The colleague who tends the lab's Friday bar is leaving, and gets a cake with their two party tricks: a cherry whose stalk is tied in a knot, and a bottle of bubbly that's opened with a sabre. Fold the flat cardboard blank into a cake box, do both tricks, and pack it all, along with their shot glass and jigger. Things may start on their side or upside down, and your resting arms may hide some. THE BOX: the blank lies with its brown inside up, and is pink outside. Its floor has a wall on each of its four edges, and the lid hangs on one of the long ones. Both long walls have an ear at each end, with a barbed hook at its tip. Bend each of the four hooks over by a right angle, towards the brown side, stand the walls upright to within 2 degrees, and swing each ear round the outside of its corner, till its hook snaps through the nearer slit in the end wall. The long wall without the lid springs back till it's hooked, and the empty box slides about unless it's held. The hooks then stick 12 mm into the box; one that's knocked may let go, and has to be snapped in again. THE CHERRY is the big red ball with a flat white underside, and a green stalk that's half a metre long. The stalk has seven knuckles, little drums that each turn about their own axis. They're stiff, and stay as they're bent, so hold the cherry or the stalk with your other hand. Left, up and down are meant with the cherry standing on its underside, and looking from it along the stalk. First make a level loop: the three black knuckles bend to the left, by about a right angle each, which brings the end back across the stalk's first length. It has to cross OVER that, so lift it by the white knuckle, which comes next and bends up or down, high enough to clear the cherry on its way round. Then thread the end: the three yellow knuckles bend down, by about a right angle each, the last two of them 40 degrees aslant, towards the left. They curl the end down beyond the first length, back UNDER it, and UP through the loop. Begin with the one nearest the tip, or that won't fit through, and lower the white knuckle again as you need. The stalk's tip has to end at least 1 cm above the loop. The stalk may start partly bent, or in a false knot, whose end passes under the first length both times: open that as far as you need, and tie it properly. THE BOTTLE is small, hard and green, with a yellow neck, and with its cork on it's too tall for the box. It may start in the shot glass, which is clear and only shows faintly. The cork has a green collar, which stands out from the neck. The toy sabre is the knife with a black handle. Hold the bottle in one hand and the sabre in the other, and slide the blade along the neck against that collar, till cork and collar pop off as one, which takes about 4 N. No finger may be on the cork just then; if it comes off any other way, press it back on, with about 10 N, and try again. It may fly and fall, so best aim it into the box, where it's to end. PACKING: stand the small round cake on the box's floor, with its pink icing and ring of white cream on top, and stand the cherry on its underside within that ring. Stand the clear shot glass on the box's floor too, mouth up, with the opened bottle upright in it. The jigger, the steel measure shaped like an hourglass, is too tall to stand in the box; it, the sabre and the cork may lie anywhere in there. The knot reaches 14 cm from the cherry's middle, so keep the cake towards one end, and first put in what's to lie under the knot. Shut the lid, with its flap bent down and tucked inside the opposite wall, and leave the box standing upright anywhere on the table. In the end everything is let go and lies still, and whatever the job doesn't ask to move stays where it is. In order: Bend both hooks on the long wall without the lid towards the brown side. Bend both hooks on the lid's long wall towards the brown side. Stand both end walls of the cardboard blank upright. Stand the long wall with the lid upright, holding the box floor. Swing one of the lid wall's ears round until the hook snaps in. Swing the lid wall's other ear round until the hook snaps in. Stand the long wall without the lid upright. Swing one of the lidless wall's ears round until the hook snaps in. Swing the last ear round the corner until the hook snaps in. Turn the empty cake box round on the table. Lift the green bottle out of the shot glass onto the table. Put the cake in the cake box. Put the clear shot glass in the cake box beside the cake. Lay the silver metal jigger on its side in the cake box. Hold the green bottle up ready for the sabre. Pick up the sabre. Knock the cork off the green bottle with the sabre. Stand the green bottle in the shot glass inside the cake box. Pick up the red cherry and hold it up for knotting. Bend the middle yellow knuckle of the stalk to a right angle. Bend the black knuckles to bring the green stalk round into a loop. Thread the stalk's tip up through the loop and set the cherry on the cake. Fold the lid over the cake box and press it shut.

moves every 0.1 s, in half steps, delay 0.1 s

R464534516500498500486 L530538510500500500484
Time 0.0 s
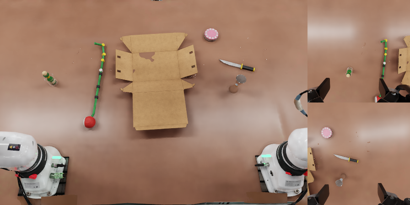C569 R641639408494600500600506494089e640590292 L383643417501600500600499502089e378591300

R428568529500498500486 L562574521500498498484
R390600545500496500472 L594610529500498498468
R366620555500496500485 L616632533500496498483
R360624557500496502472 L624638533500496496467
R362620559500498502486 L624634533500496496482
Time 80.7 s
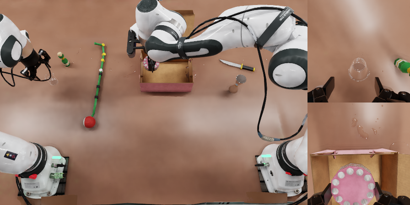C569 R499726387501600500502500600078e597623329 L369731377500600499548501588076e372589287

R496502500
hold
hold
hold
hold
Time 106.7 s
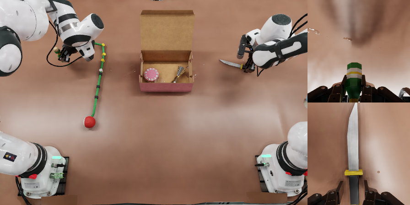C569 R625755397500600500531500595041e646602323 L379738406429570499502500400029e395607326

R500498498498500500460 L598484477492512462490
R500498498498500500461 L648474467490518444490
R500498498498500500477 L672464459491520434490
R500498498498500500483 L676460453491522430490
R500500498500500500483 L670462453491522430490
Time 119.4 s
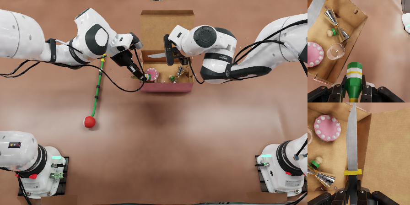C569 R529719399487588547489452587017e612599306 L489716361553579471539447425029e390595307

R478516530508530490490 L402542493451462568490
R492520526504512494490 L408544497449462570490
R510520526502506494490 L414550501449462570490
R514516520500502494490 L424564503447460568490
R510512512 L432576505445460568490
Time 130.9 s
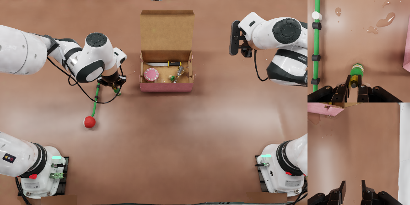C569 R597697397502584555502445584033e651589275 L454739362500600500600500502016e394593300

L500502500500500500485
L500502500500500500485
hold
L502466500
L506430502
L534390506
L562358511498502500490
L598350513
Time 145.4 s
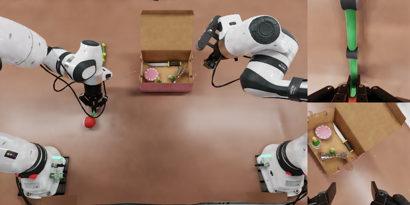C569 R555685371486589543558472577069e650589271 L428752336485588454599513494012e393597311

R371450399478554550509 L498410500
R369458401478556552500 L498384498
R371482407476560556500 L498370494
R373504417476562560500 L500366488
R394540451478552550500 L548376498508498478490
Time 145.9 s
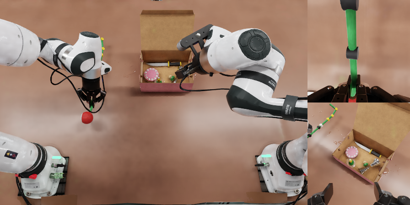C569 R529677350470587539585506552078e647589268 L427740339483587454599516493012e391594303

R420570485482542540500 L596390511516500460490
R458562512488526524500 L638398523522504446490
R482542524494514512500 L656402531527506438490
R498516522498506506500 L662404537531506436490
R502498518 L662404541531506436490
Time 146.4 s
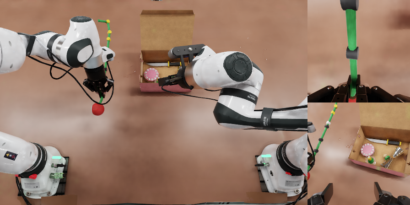C569 R516686344462585537591527532078e638589271 L447723345505593465600493495012e388590289

R502490512 L660404545533506436490
R504490512 L660404545533508436490
R504490512 L662404547533508436490
R504490512 L662404547533506436490
R504490512 L662402549533506436490
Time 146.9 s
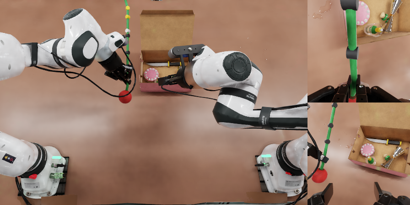C569 R516687345461585537591528531078e638589272 L481706355544588485588454486012e388589285

R504490512 L664406551533506436490
R504492512 L660414553530506440490
R506494508 L656422557528506442490
R504494504 L610448545520504460490
R504496500 L568468533512502476490
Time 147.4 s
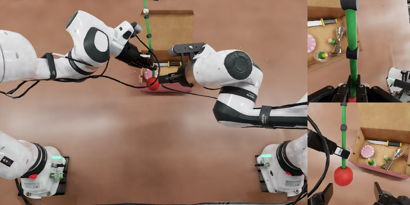C569 R516686346461584537591529530078e638589272 L508692363572569497566430473012e391590288

R504496500 L532482522506500488490
R504496500 L516482514504498490490
R504496500 L510480510506498492490
R504496500 L508480508506500492490
R504496500 L508480506504500492490
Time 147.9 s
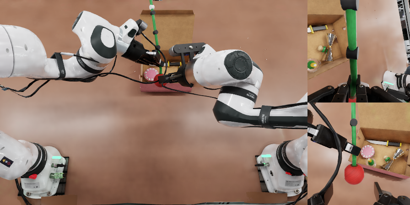C569 R516686346461584537591529530078e638589272 L511692365574568498565429473012e394591292

R504496500 L510480506504500492490
R504496500 L510480506504500492490
R504496500 L510480506504500492490
R504498500 L508480504504500492490
R504500498 L508480504504500492490
R504502498 L508484504504500494490
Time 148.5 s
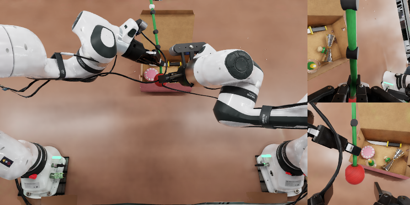C569 R516685346460584538591529530078e638589272 L511691365574567498564428472012e394591292

R504502498 L506486504502500494490
R504502498 L506486502502498494490
R504502498 L506486502502498494490
R504502498 L504486502502500494490
R504504498 L504486502
R504504498 L504488502
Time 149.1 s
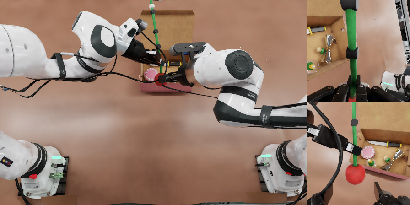C569 R516685346460584538591529531078e638589272 L511691365575567498564428472012e394591292

R504504498 L504486502
R504504498 L504486502
R504504498 L504486502
R504504498 L504486502
R504502498 L504486502
L504488502
L502492500
L500494500
L498496500
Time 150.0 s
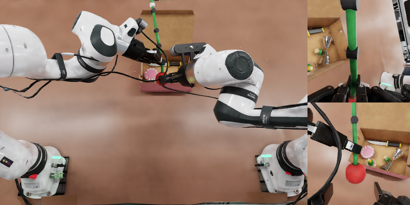C569 R516686346461584538591529531078e638589272 L512690366576565499562427471012e394591291

L496496500
L496496500
R492520508498496506500 L496496500
R484540518498494514500 L496496500
R476554524496492518500 L496496500
R470568530496492518500 L496496500
R462572530496494512500 L498496500
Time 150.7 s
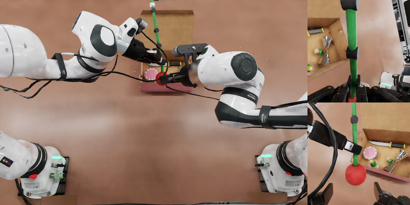C569 R516688348455581537588534533078e637589273 L512690366576565499562427471012e394591292

R454570526496496506500 L498496498
R452564522496498502500 L498496498
R448558524 L498496498
R454540520 L498496498
R460528516496500504500 L498496498
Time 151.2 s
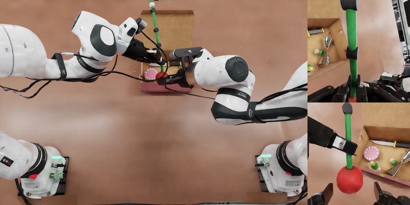C569 R513699352452580536587536535078e629589281 L512690366576565499562427471012e394591292

R466518510496500504500 L498496498
R470512504 L498496496
R472510502 L498498496
R474510502
R476510502
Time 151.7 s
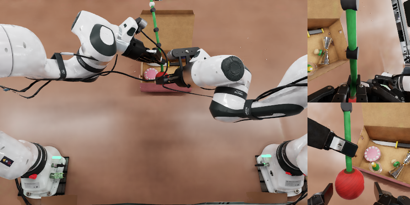C569 R511700352452580536586536535078e627590284 L512689366576565499562427471012e394591291

R476510504
R476510504
R476510504
R476512504
R476512504
R478512504
R482510504
R482510502
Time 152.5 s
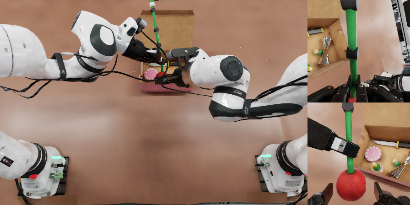C569 R511700352452580535586537535078e626590284 L512689366576565499562427471012e393591291

R484508502
R484508502
R484508502
R484508502
R484508502
R484508502
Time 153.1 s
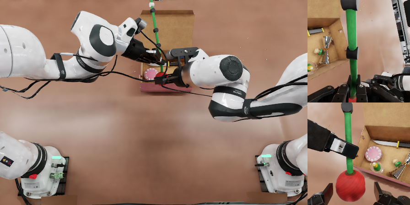C569 R510700352451580535586537535078e626590285 L511689365576565499562427471012e393591291

R488508502
R492506502
R498502502
hold
hold
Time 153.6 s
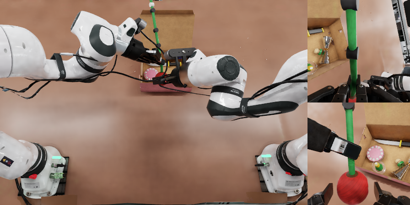C569 R508701353451580534586538534078e625590286 L511689365576565499562427471012e393591291

hold
R500498500500500500460
R500498500500500500460 L502500502
R500498500500500500460
R502500500500500500460
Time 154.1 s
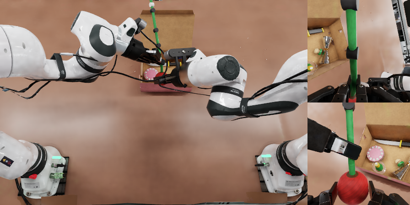C569 R508701353451580535586538534057e625590286 L511689365576565499562427471012e393591291

R502500500500500500460
R500500500500500500460
R502500500500500500460
hold
L502500502500500500521
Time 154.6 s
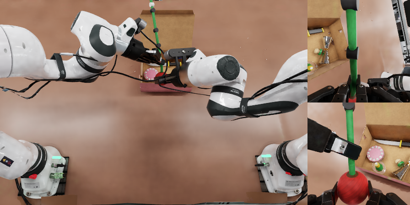C569 R508701353451580535586538534053e624590287 L511689365576565499562427471012e393591291

L502500502500500500521
L502500502500500500521
L502500500500500500511
L484488500
R500494502 L466474500
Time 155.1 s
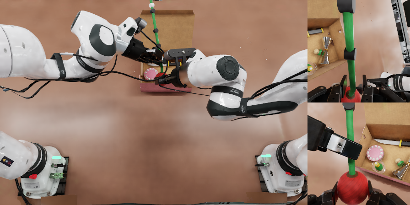C569 R508702353451580534586538534053e624591287 L512689366576565499562427471033e393591290

R500494502 L440454500
R500496502 L416442497
R500494502 L392430493
R500494502 L376424487500498508500
R510494496500498494490 L386442511492490510500
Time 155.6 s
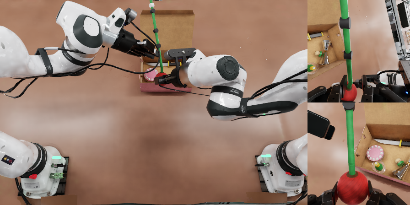C569 R508702353451580534586538534053e624590286 L501676368579562499559425470033e387589283

R518492490500496486490 L402462535486482510500
R534490480502492472490 L407480575476472510500
R544482468502488462490 L411490607470466510500
R554470460504488454490 L411490629464460510500
R562462457504486450490 L415484643460458510500
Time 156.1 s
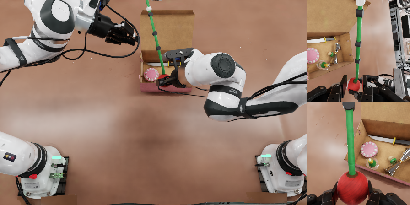C569 R512704351461586532589526537053e625590285 L485667378577563504563424485033e382588276

R566462455504486450490 L425490643458456508500
R566464455504484448490 L433496641456456508500
R566468457502484448490 L441504632456456508500
R566470459502484448490 L445510622454454508500
R562470463504484448490 L451514608456456508500
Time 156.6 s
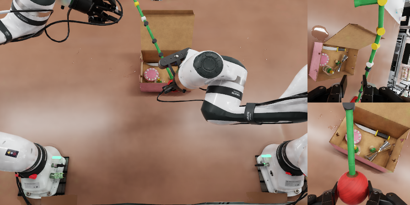C569 R523700344488594531589497545053e630589278 L469661400575566510563425522033e382588284

R560470466506484450490 L455516596458456508500
R552472472506484456490 L465520576464464508500
R544474478504486464490 L474522560470470508500
R530480488502490476490 L484524542478480508500
R518484496502494484490 L490524528486488508500
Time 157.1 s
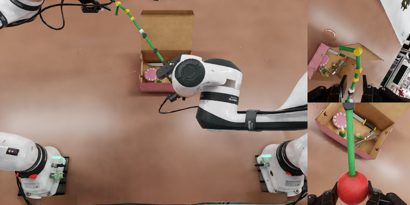C569 R533697337511594532582473551053e630589276 L462660414572568513554434552033e383589292

R512486500502494490490 L494524520490494508500
R508488502502496492490 L496524516492496508500
R506490500502496492490 L496524516492496508500
R506490500502496494490 L494524516494498508500
R506490500502496494490 L494524516494498508500
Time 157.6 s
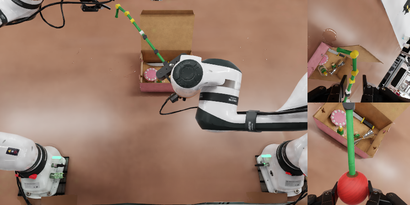C569 R534697337512594532581472552053e630589276 L462660414572568513553434554033e383590293

R506490500502496494490 L494526518494498508500
R506490500502496494490 L494526518494498508500
R506490500502496494490 L494526518494498508500
R506490500502496494490 L494526518494498508500
R504490500502496494490 L494526518494498508500
R502492500 L496522516496498506500
R500494500 L500514512
L504506506
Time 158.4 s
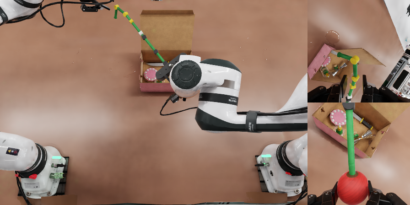C569 R534696337514593533579469553053e630589276 L461662416570571512554437556033e383590295

hold
L502498498
L502498496
L502500496
L502500496
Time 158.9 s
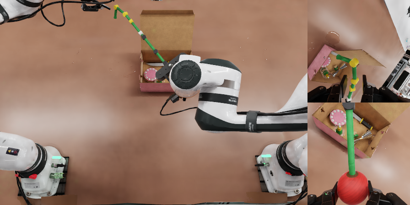C569 R534696337514593534579469553053e630589276 L461663417569571512554437556033e383590296

L502500496
L502500496
hold
hold
hold
hold
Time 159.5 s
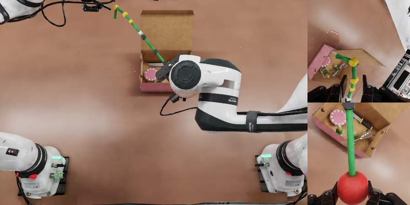C569 R534695337514593534579469553053e630589276 L461663417569571512555437556033e384590296

L510516496498498502500
L522534492494496504500
L534548494494496504500
L542558500496496504500
L544560504
L542556508
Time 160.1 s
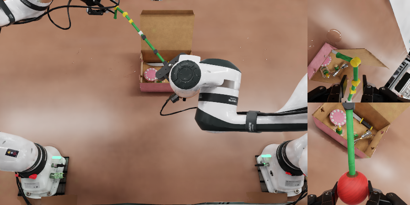C569 R534696337514593534579469553053e629589276 L465668416568573511555440558033e385591298

L530540508
L518524506
L508510506
L504502506
L504500506
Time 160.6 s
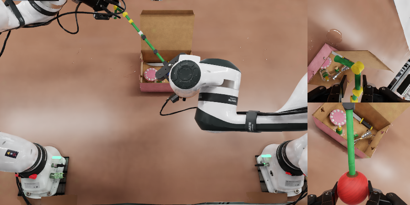C569 R534696337514593534579469553053e629589276 L469673416567574511555441559033e386592301

L504502506
L504502506
L506502504
L506502504
L506502504
L506502504
L506502504
L504502504
L502502504
L500500504
L500498504
L502496502
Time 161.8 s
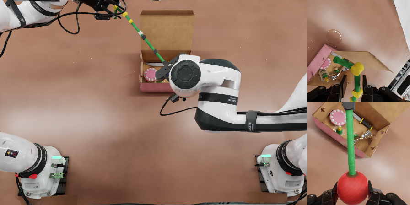C569 R534696337514593534579469553053e629589276 L469674416567574511555441559033e386592301

L504496502
L504498500
hold
L502498500500500498468
R500502500 L502498500500500498468
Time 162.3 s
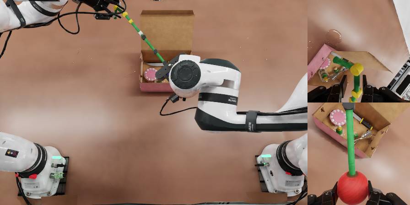C569 R534696337514593534579469553053e629589276 L470674416567573512555441559032e386592301

R500500500 L502498500500500498469
L502500500500502500486
L502500500500502500490
R500500500 L502500500500502500490
L502500500500502500490
hold
R496498494498504502490 L506490500496496498490
R492496488494508504490 L512482500492490496490
R484490480490516508490 L524468498486480492490
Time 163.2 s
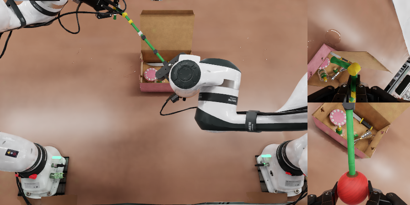C569 R534696338514593534579469553053e629589276 L470673417567573512554441560011e386592301

R476488470484522512490 L538458496482472488490
R470486462480526514490 L550452490484468484490
R466486460478526514490 L556452486486468480490
R462486458478526516490 L562454479488470476490
R458486458478526516490 L562456471490472474490
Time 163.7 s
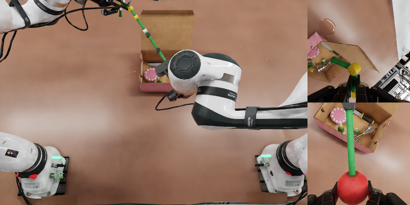C569 R532693334513596525586477545053e629589276 L477667418572568516538443573011e387592301

R456486458478526516490 L562464461492474472490
R456486456478524516490 L562470451494476470490
R458488460480520514490 L552478448496482474490
R462490464482516512490 L540486448500488480490
R470494474486510510490 L520492458502494488490
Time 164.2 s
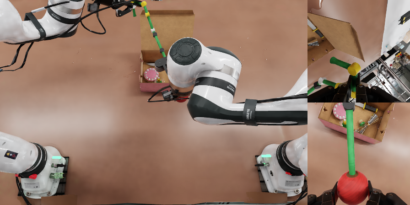C569 R527690329508599513594488532053e629589277 L490661415581554523515443581011e389592299

R476496482490504506490 L506496466504496496490
R480498486492502504490 L498496472
R482498488494500504490 L496496474
R482498486494500504490 L496496472
R484498486494500504490 L496496472
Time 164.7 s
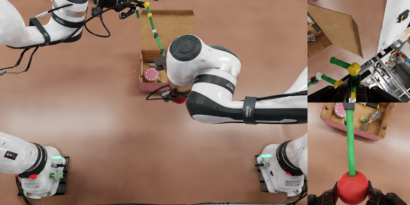C569 R526690327507599511595490530053e629589277 L493661414583551525511443582011e389591298

R484498486494500504490 L496496472
R484498486494500504490 L496496472
R484498486494500504490 L496496472
R484498486494500504490 L496496474
R486498490 L496498478
R492500496 L496498486
R496502502 L498500492
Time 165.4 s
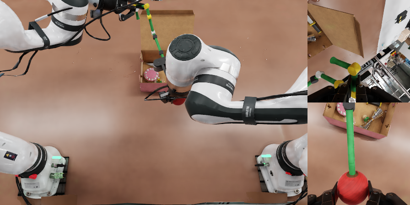C569 R524689325505599509595492529053e629589277 L492660411582551527510441580011e389591295

R498504504 L500502494
R500504504 L502502496
R500502504 L502502496
R500502504 L502500496
R500502504 L502500496
R500502504 L502500496
R500502504 L502500496
L502500496
L502500496
L502498496
L504498496
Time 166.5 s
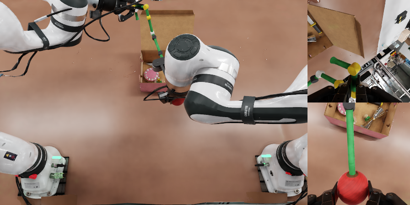C569 R524690325505600508595492530053e628589278 L492661411582551527510441580011e389591294

L504498496
L504498496
L504498496
L504498496
L504498496
